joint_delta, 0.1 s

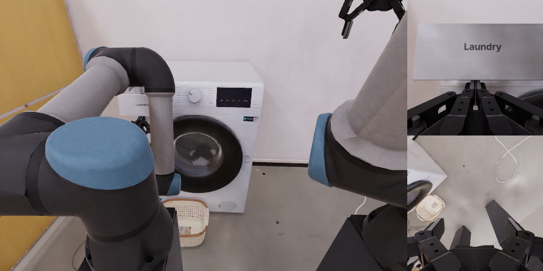R joints -205 -116 115 -90 -90 18, 337 -257 1063, 2 -1 -100, -67 -74 -1, 85. L joints -177 -7 117 -300 -93 0, 508 398 740, 99 0 17, 0 -100 0, 1. Camera -211 109 1114, 85 4 -52, 5 -100 0

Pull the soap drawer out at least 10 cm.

L501504506484498499499
